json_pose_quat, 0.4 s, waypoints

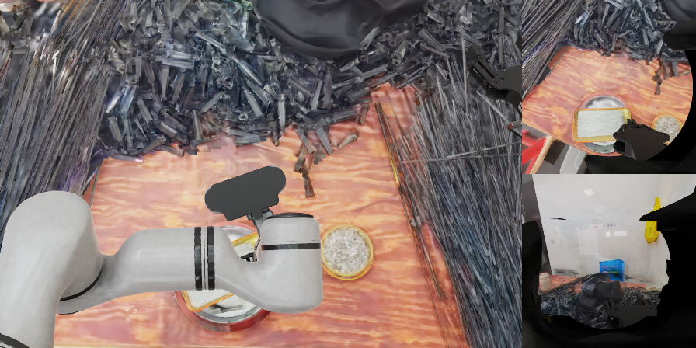R 516 -314 250, 92 27 -29, 28 -96 -2, 62. L 267 -15 61, 13 5 -99, 36 -93 0, 3. Camera 159 -5 908, 27 1 -96, 2 -100 0
{"right": {"position": [0.516, -0.314, 0.250], "rotation": [0.093, -0.797, -0.106, -0.587], "gripper": 0.062}, "left": {"position": [0.267, -0.015, 0.061], "rotation": [0.012, -0.980, -0.184, -0.071], "gripper": 0.003}}

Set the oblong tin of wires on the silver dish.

{"left": {"position": [0.266, -0.015, 0.063], "rotation": [0.013, -0.980, -0.184, -0.070], "gripper": 0.016}}
